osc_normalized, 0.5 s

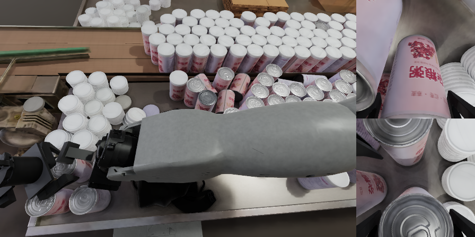R 358 105 89, 8 44 -89, 98 -18 0, 76. L 359 210 84, 19 -28 -94, 83 56 0, 76. Camera 259 -60 550, 45 -9 -89, -8 -100 6

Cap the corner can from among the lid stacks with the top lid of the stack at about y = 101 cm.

[0.128, 0.014, 0.449, -0.001, 0.013, 0.003, -0.71, 0.023, -0.023, 0.363, 0.000, 0.000, 0.000, -0.71]
